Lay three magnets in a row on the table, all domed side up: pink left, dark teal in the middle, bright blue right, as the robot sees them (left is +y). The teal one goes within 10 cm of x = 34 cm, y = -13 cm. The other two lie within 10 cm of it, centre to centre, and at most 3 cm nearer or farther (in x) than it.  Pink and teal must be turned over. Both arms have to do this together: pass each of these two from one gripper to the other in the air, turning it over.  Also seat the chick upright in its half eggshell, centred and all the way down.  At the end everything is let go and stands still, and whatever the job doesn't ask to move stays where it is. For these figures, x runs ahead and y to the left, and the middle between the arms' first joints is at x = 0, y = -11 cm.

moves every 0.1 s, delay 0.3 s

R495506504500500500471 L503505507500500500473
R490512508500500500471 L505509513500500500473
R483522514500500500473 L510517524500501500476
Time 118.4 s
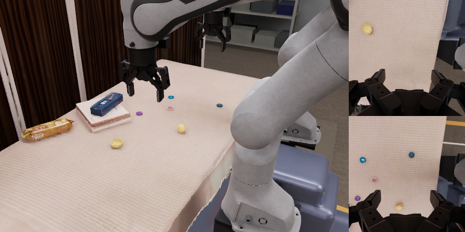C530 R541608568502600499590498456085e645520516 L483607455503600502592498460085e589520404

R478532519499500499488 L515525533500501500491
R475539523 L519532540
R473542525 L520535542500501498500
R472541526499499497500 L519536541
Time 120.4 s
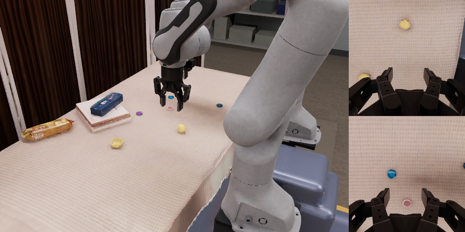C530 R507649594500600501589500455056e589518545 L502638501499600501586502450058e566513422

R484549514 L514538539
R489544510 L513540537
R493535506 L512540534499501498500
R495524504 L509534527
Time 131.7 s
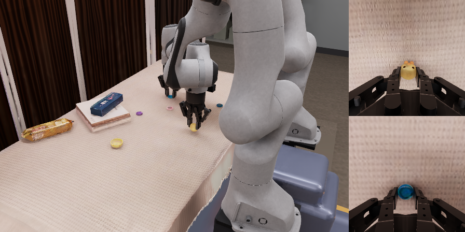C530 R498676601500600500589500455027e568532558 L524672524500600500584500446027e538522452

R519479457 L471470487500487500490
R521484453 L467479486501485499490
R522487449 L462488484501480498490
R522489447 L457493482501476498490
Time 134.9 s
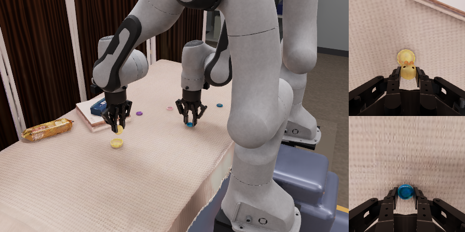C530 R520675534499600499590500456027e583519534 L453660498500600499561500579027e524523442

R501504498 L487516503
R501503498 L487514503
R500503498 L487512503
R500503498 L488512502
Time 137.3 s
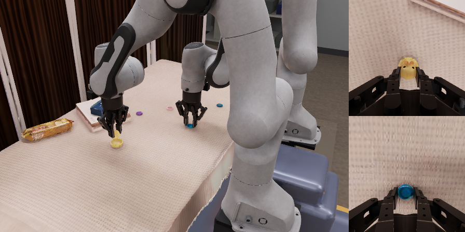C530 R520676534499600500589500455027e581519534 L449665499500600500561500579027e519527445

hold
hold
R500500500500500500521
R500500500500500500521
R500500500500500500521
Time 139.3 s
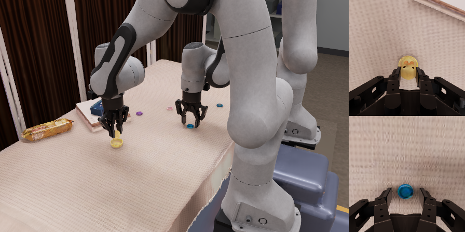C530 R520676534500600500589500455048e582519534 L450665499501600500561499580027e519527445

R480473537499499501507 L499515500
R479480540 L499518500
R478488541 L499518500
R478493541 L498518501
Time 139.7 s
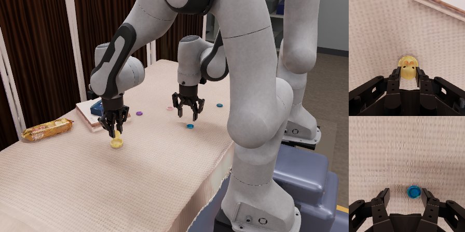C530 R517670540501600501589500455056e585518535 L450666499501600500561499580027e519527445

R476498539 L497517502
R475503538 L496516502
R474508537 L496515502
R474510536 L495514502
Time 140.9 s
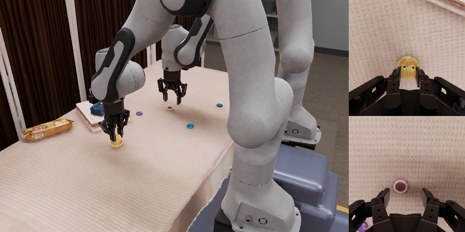C530 R500670571501600502589500455056e575523545 L450670499501600500560499580027e517528446

R494509500 L497497502
R494509500 L498496502
R494509500 L499497501
R494508500
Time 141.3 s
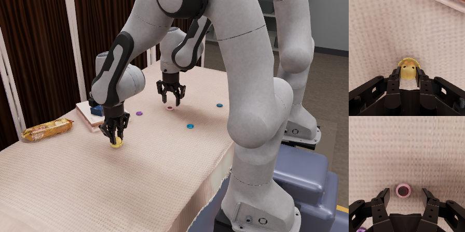C530 R500673573502600501589499455056e572526547 L450672499501600501560499580027e516530447

R495507500
R495507500 L501499498
R495504500 L501499498
R495503500 L501499498
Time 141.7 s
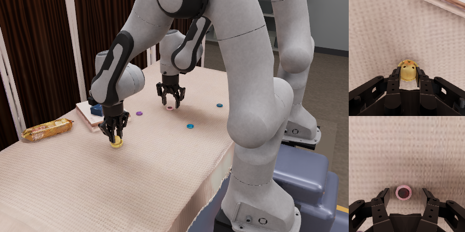C530 R499675573502600501589498455056e571527548 L449672499500600501561499580027e516530447

R495501500
R495500500
R495500500
R495500500
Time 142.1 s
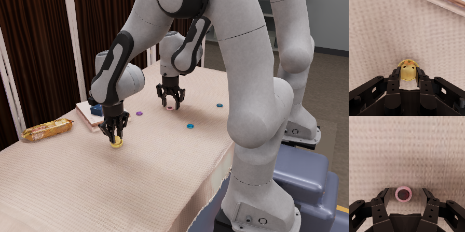C530 R499677573502600501589498455056e570528548 L449672499501600501560499580027e516530447

R496500500
R498500499
hold
hold
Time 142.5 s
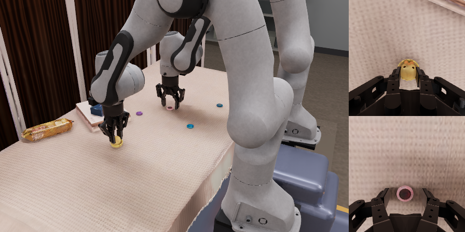C530 R499677573501600500589499455056e569528548 L450672499501600500561499579027e516530447

hold
hold
hold
hold
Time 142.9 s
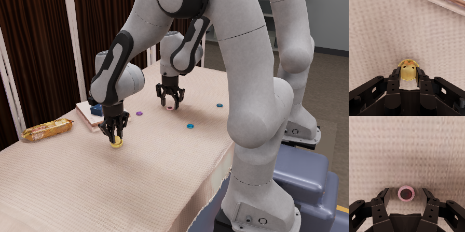C530 R498677573500600499590500456056e569528548 L449672499501600500561499579027e516530447

hold
hold
hold
hold
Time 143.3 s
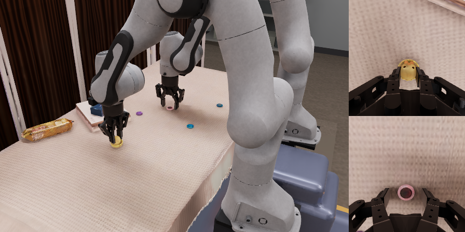C530 R498677572500600500590500456056e569528548 L449671499501600500561499579027e516530447

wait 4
R500500500500501500460 L501501499500500500523
R500500500500501500460 L501501499500500500523
R500500500500501500460 L501501500500500500523
R500500500501500500461 L501501500500500500515
R500500500501500500472
R500500500501500500472
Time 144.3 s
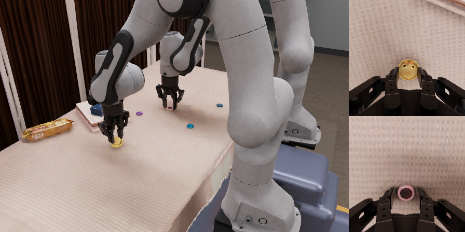C530 R498677573500600500590500456033e569528548 L449671499501600500561500579041e516529447

R500500500500500500472
hold
hold
hold
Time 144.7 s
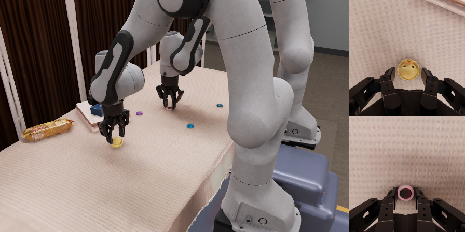C530 R498677572500600500590500456028e569528548 L449671499501600500561500579050e516529447

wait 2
R501496500 L500496500
R501491500 L500491500
R501479500498500501490 L501479500
R501467499497500502490 L501467500502500499500
R501454492489500505490 L507457502509499495506
R502443484483499508490 L513451503516498490506
R504443477478498511490 L520454503522498487505
R508447475477497512490 L523460501524499486500
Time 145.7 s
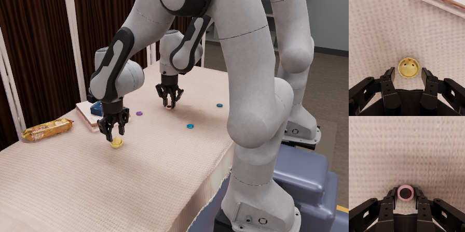C530 R497674573499600499589501454028e571527548 L449668499501600500560499580050e518528445

R511457472477497513490 L525468501524499486500
R511464470477497512490 L526473503524499486500
R510470468478497513490 L526476506525498486500
R508472468477497513490 L524477507525498486500
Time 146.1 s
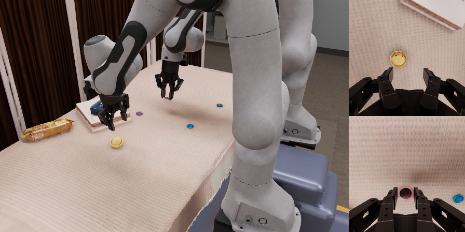C530 R495662568490597480588500453028e579522547 L453656500511598516557480580056e523523439

R507473468477497514490 L523478508525498487500
R506473468477497514490 L521478508526498488500
R505473469477498514490 L521478509526497488500
R505473468477498515490 L521478509526497488500
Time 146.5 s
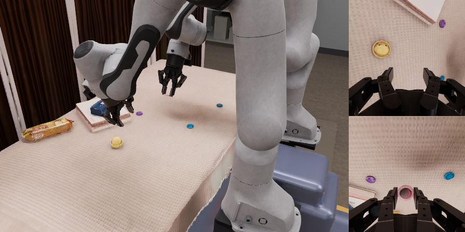C530 R496653559478586455588498453028e585519547 L461649501527587540549452573056e527520434

R504473468477498515490 L520479509526496488500
R504474469477498516490 L519478509527496488500
R503475469477499516490 L518479509527495489500
R501476470477499516490 L517480509527495489500
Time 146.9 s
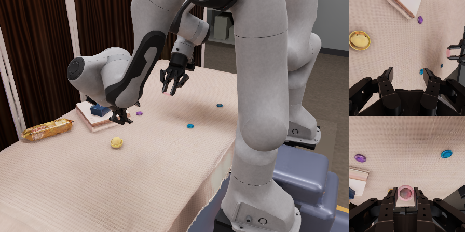C530 R496648550469570435589497454028e587519548 L469644502538571559538430560056e527519431

R500477469476499516490 L517481510527495489500
R500478469476499516490 L516482511528494488500
R499477467476500517490 L515483513528494488500
R499476466475501517490 L515484514528493488500
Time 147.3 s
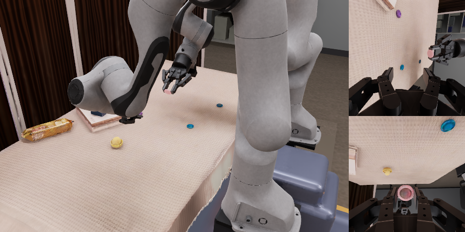C530 R497641541462548421589497455028e587519550 L477638503545550574525413543056e525520428

R499474464477501516490 L517484517527493488500
R498473464479501515490 L518484520527493488500
R498478474485501512490 L510488517521493492500
R498481480490501510490 L507491520515493496500
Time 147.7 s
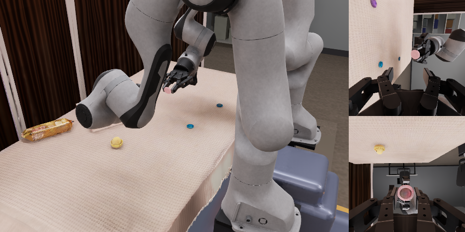C530 R498635532458523412590497456028e584522554 L486633505549525584510403523056e522521427

R498483486493502508490 L503493521511493499500
R498484489494502508490 L503492523509494500500
R499486492496502507490 L500493519507495501500
R500489495497502507490 L498495519506495502500
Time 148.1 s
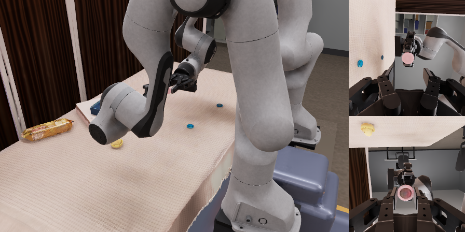C530 R498631523457507410590496457028e581524557 L493629509549506587499400507056e518523427

R500491497498502506490 L496496518505495503500
R500491498498502506490 L495497518505494503500
R500491499498502505490 L495497517505494503500
R500491499498502505490 L495498517504494503500
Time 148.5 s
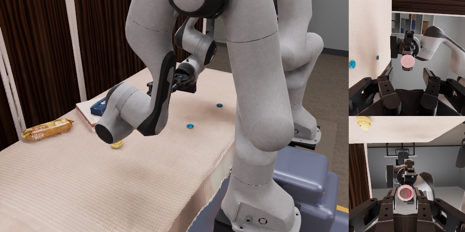C530 R497630521457504410590496457028e581524557 L496628512549503587497400505056e518523427

R500493499499502504490 L495499517504495504500
R500495499500501503490 L494500516504495504500
R501497500 L493500515503494504500
R501498500 L492501515503494504500
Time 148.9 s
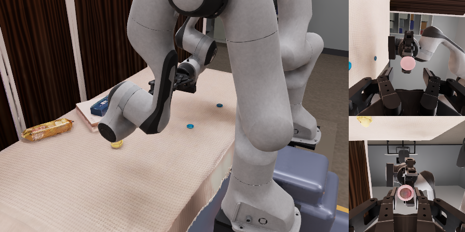C530 R497628521456501410590498456028e581524557 L498627515549501587496400503056e519523428

L491501513503494504500
L491501511503494504500
L490501510503494504500
L490501510503494504500
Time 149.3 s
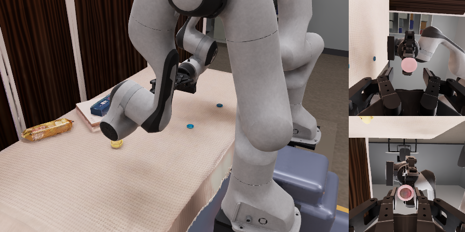C530 R497628521455500411589500455028e582524557 L499627516549501587497400503056e519523429

L490501510503494504500
L490501510503494504500
L493501508503496503500
L495501505502497502500
L497501503
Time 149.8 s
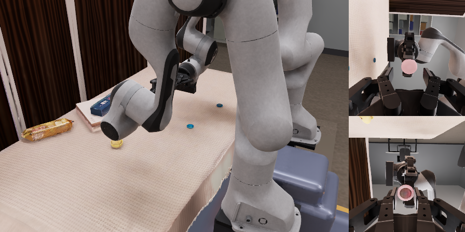C530 R497628521455500411589500455028e582524557 L498627517547501588498400502056e519523429

L498501501
hold
hold
hold
